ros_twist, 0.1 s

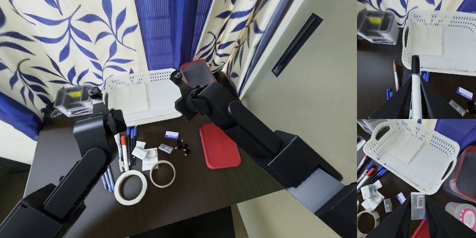R 518 19 133, 42 45 -79, 74 -68 0, 27. L 462 248 124, 58 20 -79, 31 -95 -1, 17. Base. Camera 220 24 553, 50 0 -86, 0 -100 0

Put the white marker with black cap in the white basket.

right_twist: {linear: {x: 0.117, y: -0.077, z: 0.013}, angular: {x: 0.02, y: 0.01, z: -0.38}}
right_gripper: {position: 0.015}
left_twist: {linear: {x: 0.100, y: -0.051, z: -0.015}, angular: {x: -0.14, y: 0.01, z: -0.11}}
left_gripper: {position: 0.001}
cmd_vel: {linear: {x: 0.000, y: 0.000}, angular: {z: 0.00}}
